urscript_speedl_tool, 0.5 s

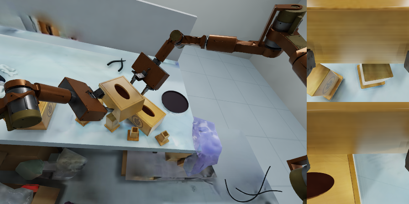R 42 478 476, -41 84 -37, -67 0 75, 70. L -72 480 373, 56 66 50, 67 0 -75, 70. Base. Head -27 53. Camera 642, 19 74 65, 97 -25 0

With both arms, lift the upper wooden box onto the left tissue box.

speedl(in_tool([0.174, 0.124, 0.114, -0.17, 0.00, 0.26]), a=5) # right
rq_move(44) # right
speedl(in_tool([-0.134, -0.172, -0.154, -0.23, 0.01, 0.21]), a=5) # left
rq_move(44) # left
set_base([0.000, 0.000, 0.002])
set_head([0.00, 0.00])
